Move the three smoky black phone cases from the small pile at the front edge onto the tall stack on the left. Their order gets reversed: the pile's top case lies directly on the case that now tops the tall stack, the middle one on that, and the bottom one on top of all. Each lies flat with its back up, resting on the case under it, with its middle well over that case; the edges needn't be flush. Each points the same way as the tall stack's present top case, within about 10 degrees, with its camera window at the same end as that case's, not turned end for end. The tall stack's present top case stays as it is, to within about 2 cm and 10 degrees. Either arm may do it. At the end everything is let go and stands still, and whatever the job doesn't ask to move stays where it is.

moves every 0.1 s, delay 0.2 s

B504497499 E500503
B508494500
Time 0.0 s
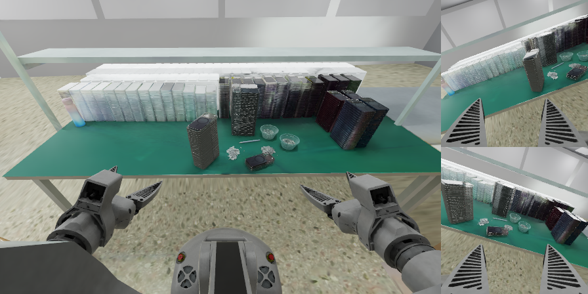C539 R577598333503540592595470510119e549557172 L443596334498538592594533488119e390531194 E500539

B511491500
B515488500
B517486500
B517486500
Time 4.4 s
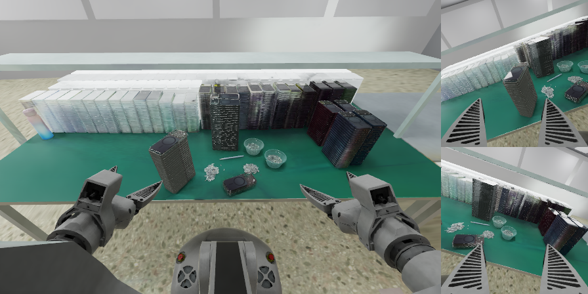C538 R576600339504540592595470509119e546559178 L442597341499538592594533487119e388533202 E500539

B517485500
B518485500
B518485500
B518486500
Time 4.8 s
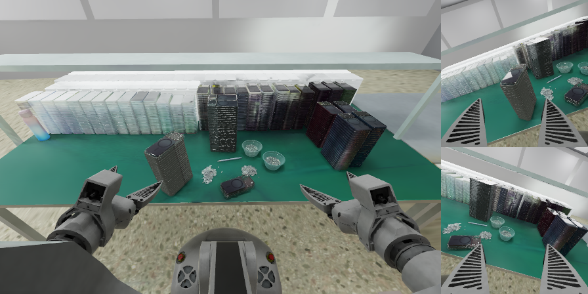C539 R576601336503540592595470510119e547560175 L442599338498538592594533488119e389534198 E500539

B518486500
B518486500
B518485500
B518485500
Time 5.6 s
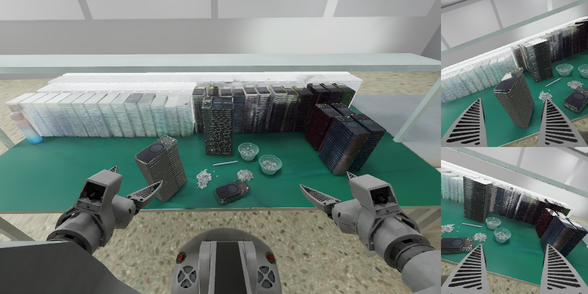C539 R575594337504540592595470509119e545552176 L441591340499538592594533487119e387526200 E500539

B517486500
B517485500
B518485500
B518485500
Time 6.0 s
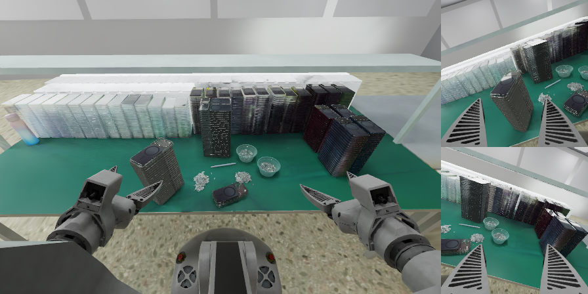C538 R576595337503540592595470510119e547554176 L442593338498538592594533488119e389528198 E500539

B518485500
B514489500
B510492500
B506495500
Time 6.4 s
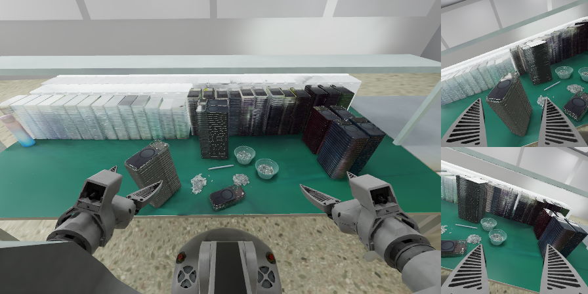C538 R573594339504540592595470509119e543553178 L439592341499538592594533487119e384527201 E500539

B504497500
hold
hold
hold
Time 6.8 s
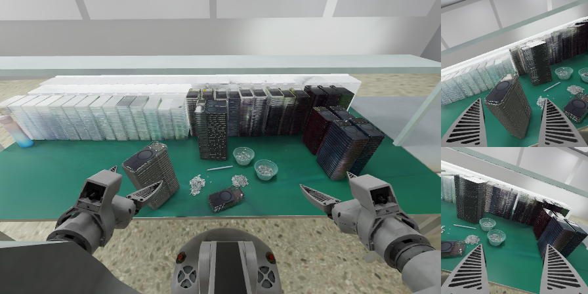C539 R579600335503540592595470510119e550558174 L445597336498538592594533488119e391533197 E500539

L505503501499501501482
L510507503498502501482
L513507505498503501493
L513506505498503501500e500517508
L513507504498503501500e500517508
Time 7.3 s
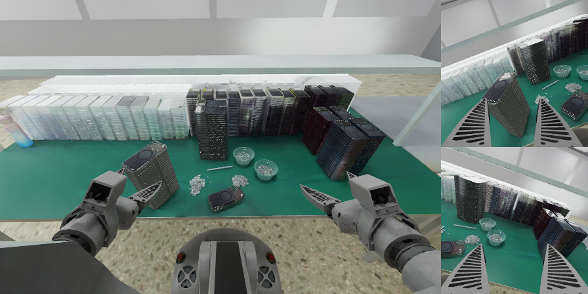C539 R579600335503540592595470510119e550558174 L447600337500540591593534485099e391535199 E500539

L512505506498503501500
L513506506497503502500
L514506505497503502500
L514505506498503502500
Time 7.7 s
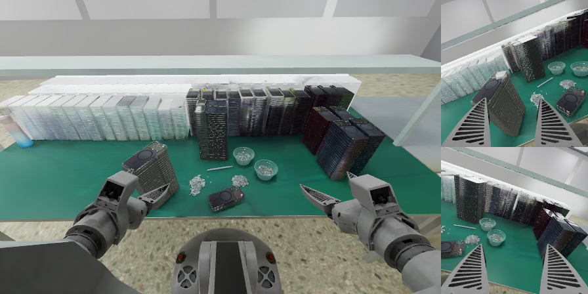C539 R579600335503540592595470510119e550558174 L452604337503545589592534480100e390540203 E500539

L514506505497504501500
L513505506497504501500
L513505506497504502500
L511504505498503502500e495506521
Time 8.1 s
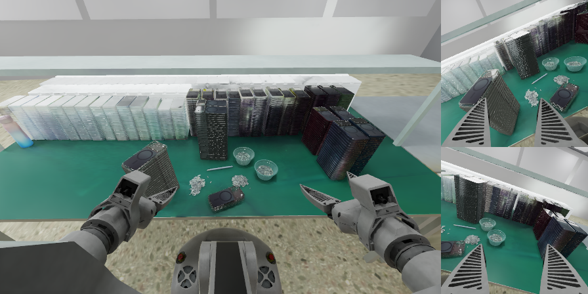C539 R579600335503540592595470510119e550558174 L457607339506549587590535474100e389545210 E500539

L510503505498503502500e494504522
L512506505497504501500
L512507506497504502500
L511507506496504502500
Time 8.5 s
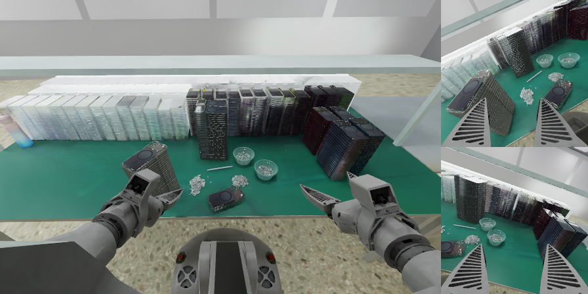C539 R579600335503540592595470510119e550558174 L462609340508553585588536469100e387548217 E500539

L510505507497504502500
L511505508497504502500
L509505506497503502500e500510524
L507503509497503503500e500510526
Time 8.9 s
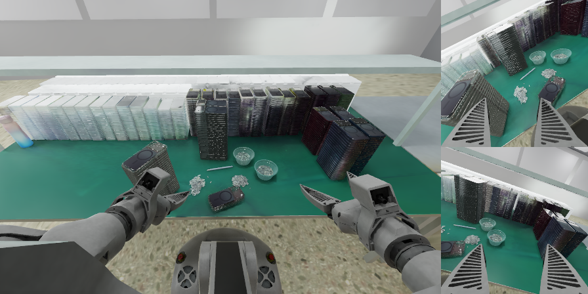C539 R579600335503540592595470510119e550558174 L467614340512558580585535462100e387553225 E500539

L509506508496503503500
L509504510497504503500
L509502511497504502500e502509528
L510505509496504502500
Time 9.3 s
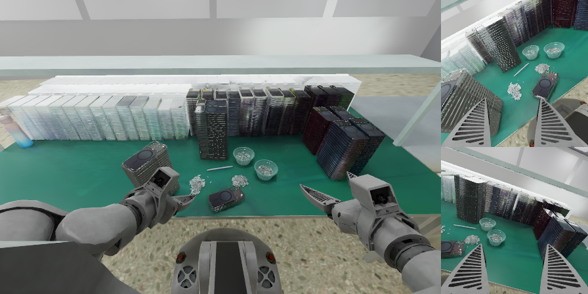C539 R579600335503540592595470510119e550558174 L471617342514563576582535455100e388558235 E500539

L508504510497503503500
L508503511497503502500
L510503511496504502500e501498535
L510505510496504502500e500493539
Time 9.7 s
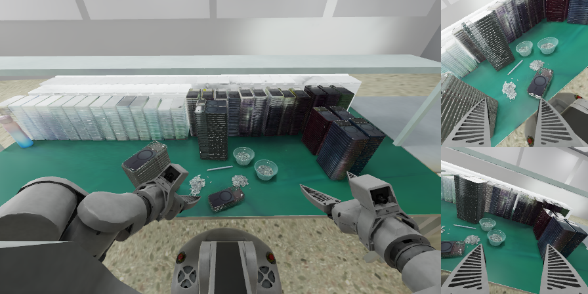C539 R579600335503540592595470510119e550558174 L476621343516569571579534449100e390562245 E500539

L505502514497503503500
L507503511496503503500
L507501510497503502500e502491530
L508501511497503502500e499484533
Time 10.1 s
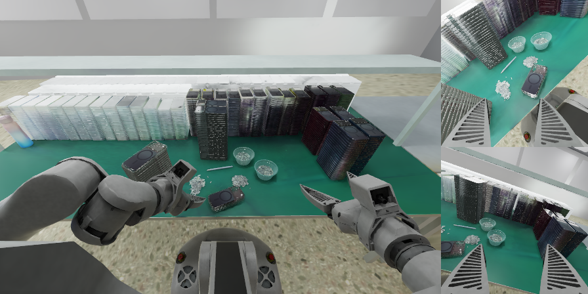C539 R579600335503540592595470510119e550558174 L480625345517575564575532442100e391562257 E500539

L505503512497503503500
L507502514496503503500
L510504511495503502500e498463544
L506500516496502503500e499457546
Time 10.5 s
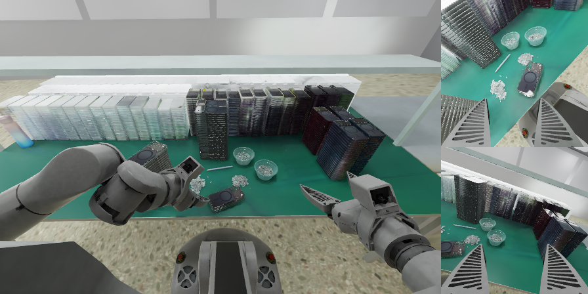C539 R579600335503540592595470510119e550558174 L485629345519580557570529435100e393558270 E500539

L497490522
L501492521500501503500
L507503510496503503500
L509500515496503503500
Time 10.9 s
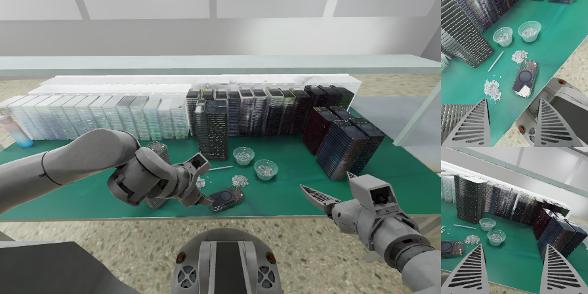C539 R579600335503540592595470510119e550558174 L487632347518584551567527431100e394548284 E500539

L510502513495503503500
L510502514496503502500
L511503512496504502500
L511507507494504503500
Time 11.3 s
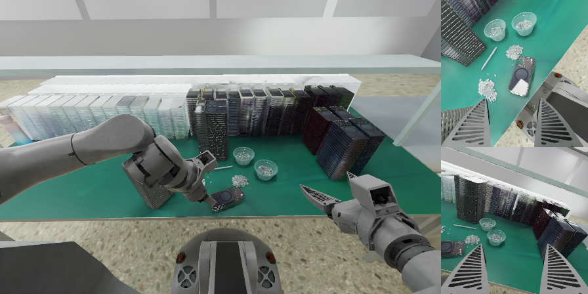C539 R579600335503540592595470510119e550558174 L490634351516588544563525427100e400544294 E500539

L511507507494504503500e519484527
L512506509494504503500e519479528
L510499518496503503500
L507497512
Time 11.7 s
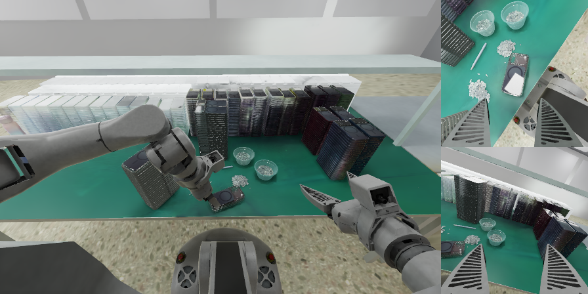C539 R579600335503540592595470510119e550558174 L494640352514593534558520421100e406542302 E500539

L508502506497502501500
L508507504495503502500e518482518
L509508508495503504500e524477522
L510499519497502503500
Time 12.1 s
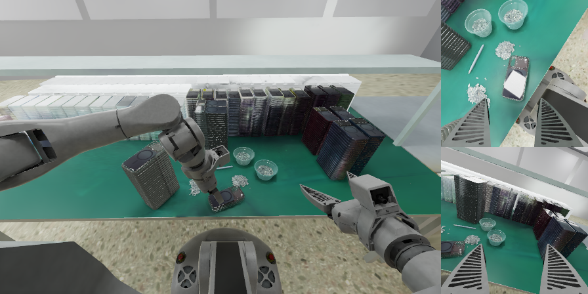C539 R579600335503540592595470510119e550558174 L497643352512596527554516418100e413538309 E500539

L512502515496503503500
L507504507496503502500
L507505506497502502500e520480513
L507506508496502503500e525476515
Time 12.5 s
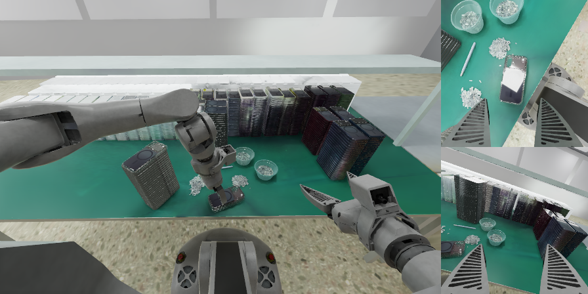C539 R579600335503540592595470510119e550558174 L500645357510597521551513415100e422532316 E500539

L511499519497502502500
L511502515497503503500
L508507508496503503500
L509506507496503503500e532479510
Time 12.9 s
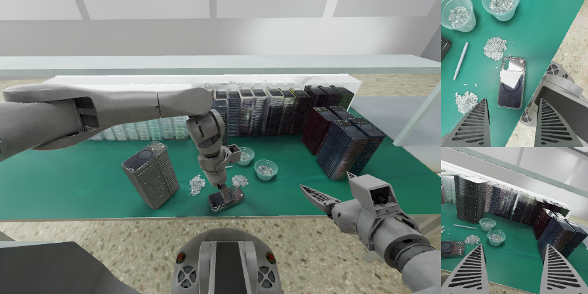C539 R579600335503540592595470510119e550558174 L503648360506599515548510413100e432527320 E500539

L506503506497502502500e526476508
L510495514500501500500
L507499511499501501500
L506503507498501502500e525486503
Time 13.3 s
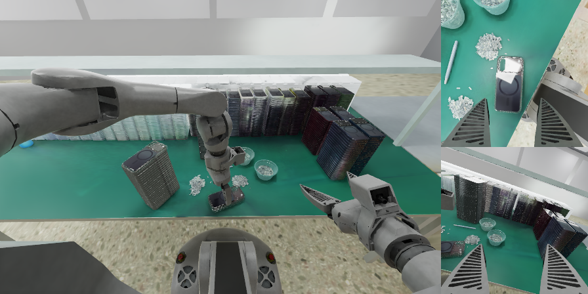C539 R579600335503540592595470510119e550558174 L505651361504599509545506411100e443522323 E500539

L505503507498501501500e526484502
L509498510499501500500
L507499509
L505501506500501501500
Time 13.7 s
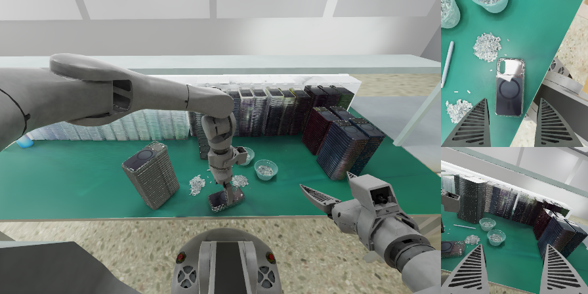C539 R579600335503540592595470510119e550558174 L507654363502600506544504410100e451519324 E500539

L504502504499501501500e521491499
L504502504499501501500e523489499
L508497508499501500500
L507498506
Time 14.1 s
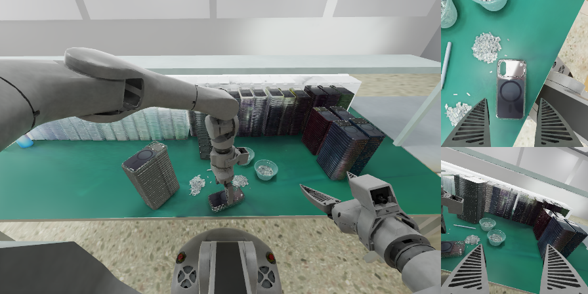C539 R579600335503540592595470510119e550558174 L507656364500600504542504409100e457517324 E500539

L505500506500501501500
L504501504
L504502503499501501500
L503503503e520498496
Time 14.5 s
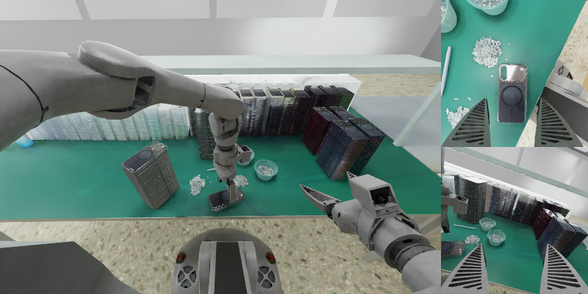C539 R579600335503540592595470510119e550558174 L509656366500600503541503409100e464516323 E500539

L504503503498501500500e521498496
L508499506
L505498506
L502499502
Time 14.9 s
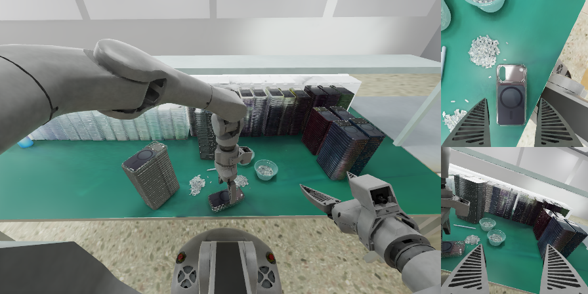C539 R579600335503540592595470510119e550558174 L510658366499600500540501408100e469516322 E500539

hold
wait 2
L499505501
L498511501500500501500
L498515500e510512497
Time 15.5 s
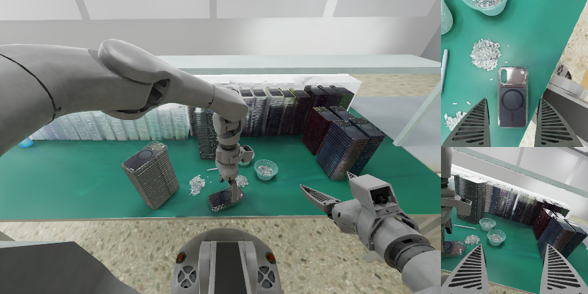C539 R579600335503540592595470510119e550558174 L510658367499600501540501408100e471517322 E500539

L500516499
L501510499
L500510500
L498513501
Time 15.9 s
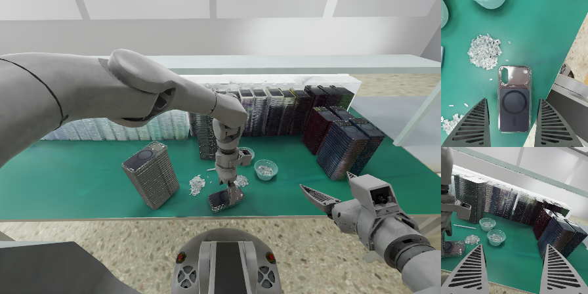C539 R579600335503540592595470510119e550558174 L510663367498600501540501408100e473521321 E500539

L499511500
L500505499499501500495
L500501500500501500495
L500500500500500500492
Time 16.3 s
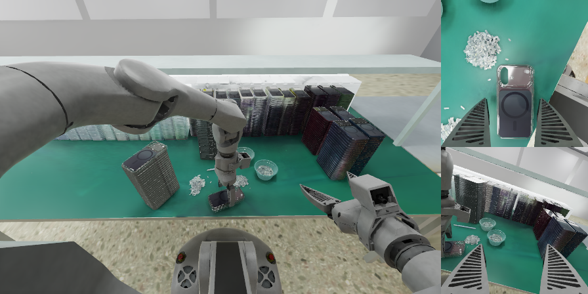C539 R579600335503540592595470510119e550558174 L509667367498600500540501408099e474523320 E500539

L501500499500500500492
L502500499500500500492
L502500499500500500492
L501500499500500500492
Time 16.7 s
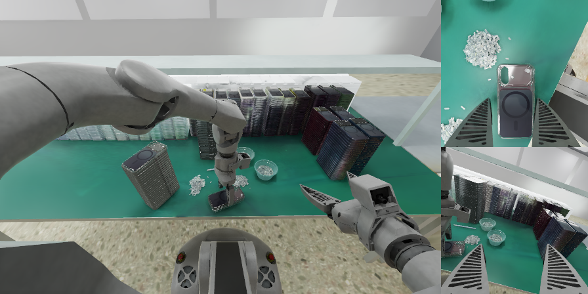C539 R579600335503540592595470510119e550558174 L509667368498600501539502408086e474523320 E500539

L500500499500499500492
L500500500500500500492
L499500499499500500492
L499500500500500500492
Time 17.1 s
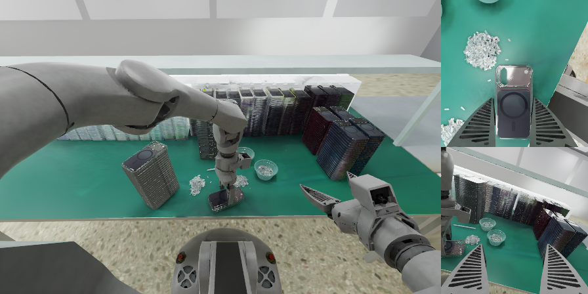C539 R579600335503540592595470510119e550558174 L509667367498600501540502408073e474523320 E500539

L499500501500500500495
L500500500500500500495
L500494500500500500506
L500488500
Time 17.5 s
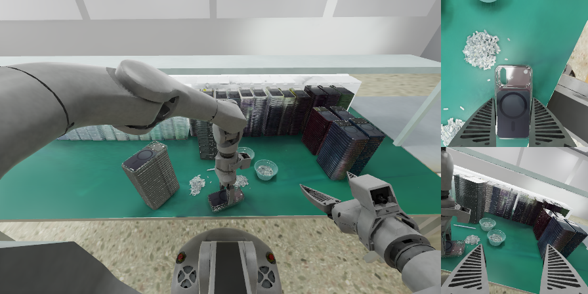C539 R579600335503540592595470510119e550558174 L509667367498600500540501408072e474523320 E500539

L500484501
L500482502
L500485502500499500500
L498485501500498500500
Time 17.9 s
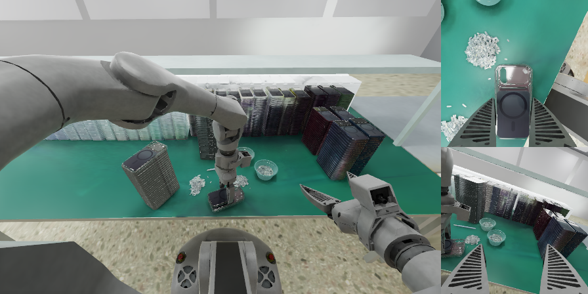C539 R579600335503540592595470510119e550558174 L509662367498600500539501408072e473520321 E500539

L497484500500497500500
L496483500500497500500
L495483501500497500500
L495483500500497500500
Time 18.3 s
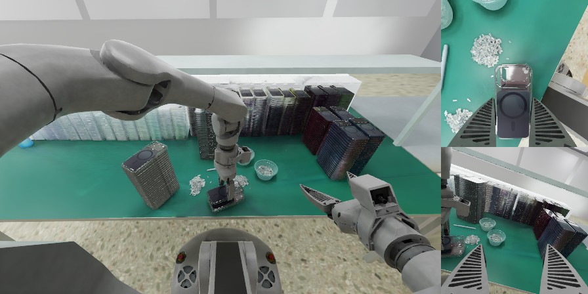C539 R579600335503540592595470510119e550558174 L508657367497600500542501409072e470516322 E500539

L496483500500497500500
L496483500500497499500
L496485501
L494486500501497500500e495484499
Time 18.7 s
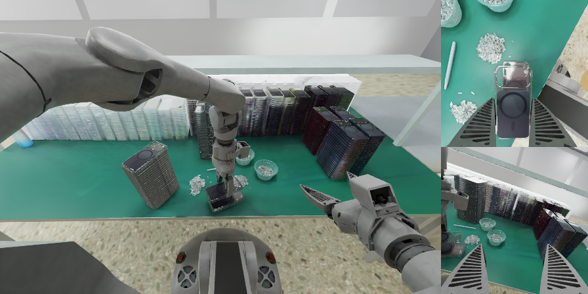C539 R579600335503540592595470510119e550558174 L507651366498600500545501411072e467511322 E500539

L494485499501496500500e496483499
L494483503501497500500
L492484502500497500500
L490485499500496500500
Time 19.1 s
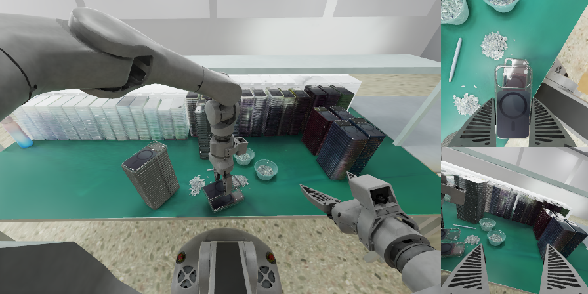C539 R579600335503540592595470510119e550558174 L504646365498600500549501413072e463506322 E500539

L492485499500496500500
L492485499500497500500e494484498
L493485499501497500500e495482497
L496488503
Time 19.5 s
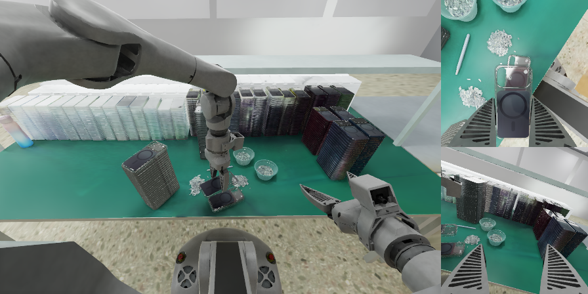C539 R579600335503540592595470510119e550558174 L500642364497600499553500415072e460502322 E500539

L495489502501498499500
L492489499500497500500
L491487499500496500500e494485497
L490487498500496500500
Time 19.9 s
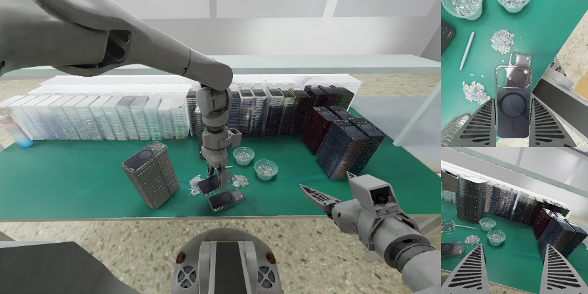C539 R579600335503540592595470510119e550558174 L498637364498600500556501417072e458498321 E500539

L492485501501496499500
L491486500501496500500
L490486499500496500500
L490486499500496500500
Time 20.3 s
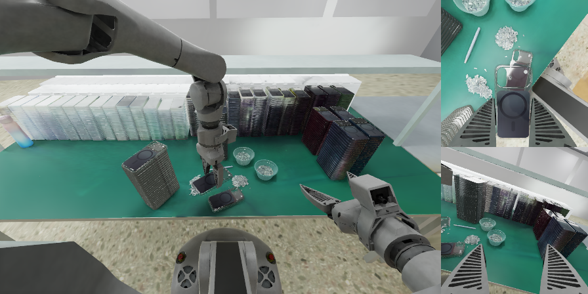C539 R579600335503540592595470510119e550558174 L495633363498600500560501420072e455493320 E500539

L492491500e499487496
L493492499500497500500e500486495
L495488499501497499500
L492486499501497500500
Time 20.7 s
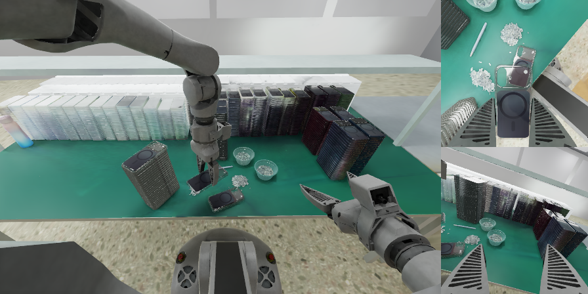C539 R579600335503540592595470510119e550558174 L491630362497600499564501423072e452489319 E500539

L490487499501496500500
L490487498500496500500
L489487498500496499500
L489487498500496500500
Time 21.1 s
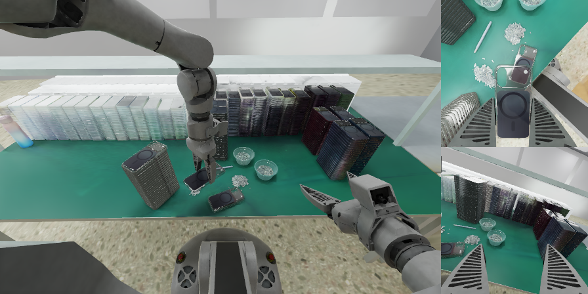C539 R579600335503540592595470510119e550558174 L488625361498600499567501426072e449485317 E500539

L489487498500496500500e495486493
L494491499
L496490500501497499500
L493490498500496499500
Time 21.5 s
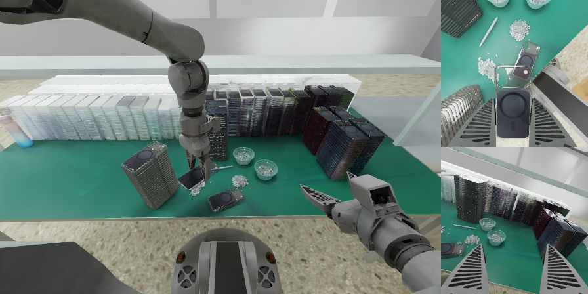C539 R579600335503540592595470510119e550558174 L483622360497600499571501429072e446481315 E500539

L490488499501496500500
L490487498501496500500
L490487498500496500500
L490487499500496500500
